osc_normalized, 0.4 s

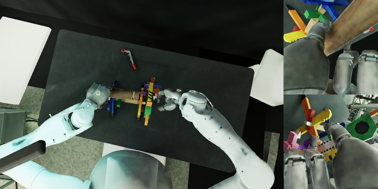R 390 -71 206, -54 44 -72, -82 -9 56, 26, tips -49 -79 198, -45 -111 198, -27 -79 96, -7 -82 91, 12 -87 82. L 407 187 201, 15 2 -99, 98 -12 14, 42, tips -53 70 196, -54 125 197, -26 78 96, -7 82 92, 11 86 82. Camera 381 10 1287, 4 1 -100, 16 -99 0

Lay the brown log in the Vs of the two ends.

[0.000, 0.000, 0.000, 0.000, 0.000, 0.000, 0.41, 0.000, 0.000, 0.000, 0.000, 0.000, 0.000, 0.000, 0.000, 0.000, 0.000, 0.000, 0.000, 0.000, 0.000, 0.000, -0.101, -0.118, -0.031, -0.010, 0.015, -0.068, 1.00, 0.000, 0.000, 0.000, 0.000, 0.000, 0.000, 0.000, 0.000, 0.000, 0.000, 0.000, 0.000, 0.000, 0.000, 0.000]
